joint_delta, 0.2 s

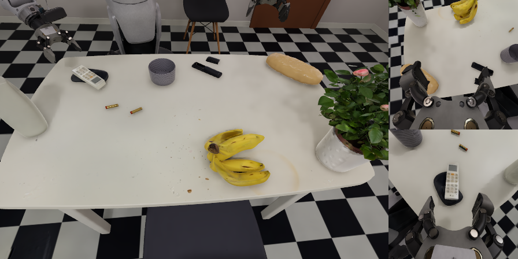R joints -34 4 -27 -124 -42 13 -15, 238 -255 90, 61 50 -62, 66 -75 4, 96. L joints 102 -68 -136 -112 34 -48 -65, 355 452 230, 75 -30 -59, -37 -93 1, 121. Camera 990 -12 541, -56 21 -80, 27 96 6

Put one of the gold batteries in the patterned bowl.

R519601535447493441528504
